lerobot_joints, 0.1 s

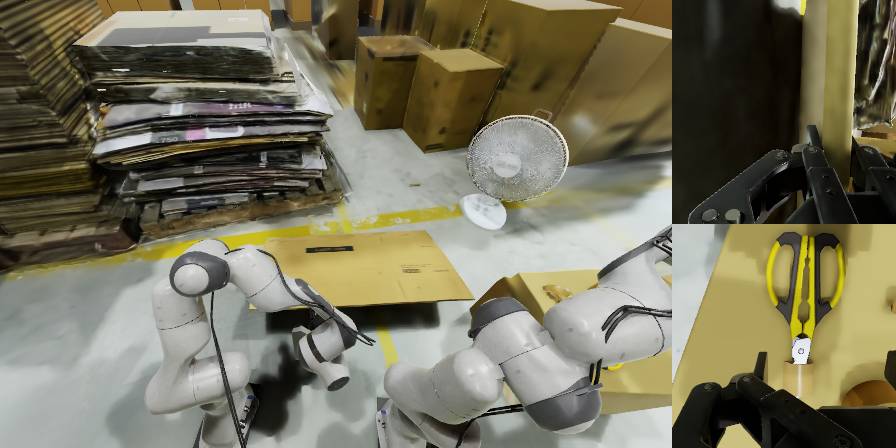R joints -36 4 -36 -81 2 85 -13, 193 -832 502, 0 0 -100, 86 50 0, 87. L joints 21 38 -91 -155 93 74 -63, 326 61 172, 85 38 -37, 36 8 93, 19. Camera -121 -48 1152, 67 4 -75, 9 -100 3
{"right_j1.pos": -36.4, "right_j2.pos": 4.2, "right_j3.pos": -35.6, "right_j4.pos": -80.8, "right_j5.pos": 1.7, "right_j6.pos": 84.6, "right_j7.pos": -13.1, "right_grip.pos": 99, "left_j1.pos": 21.3, "left_j2.pos": 38.0, "left_j3.pos": -91.1, "left_j4.pos": -155.2, "left_j5.pos": 93.4, "left_j6.pos": 74.3, "left_j7.pos": -62.8, "left_grip.pos": 21}

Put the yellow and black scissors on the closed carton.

{"right_j1.pos": -36.4, "right_j2.pos": 4.2, "right_j3.pos": -35.6, "right_j4.pos": -80.8, "right_j5.pos": 1.7, "right_j6.pos": 84.6, "right_j7.pos": -13.1, "right_grip.pos": 100, "left_j1.pos": 12.9, "left_j2.pos": 38.8, "left_j3.pos": -81.2, "left_j4.pos": -155.4, "left_j5.pos": 92.7, "left_j6.pos": 74.1, "left_j7.pos": -71.4, "left_grip.pos": 5}
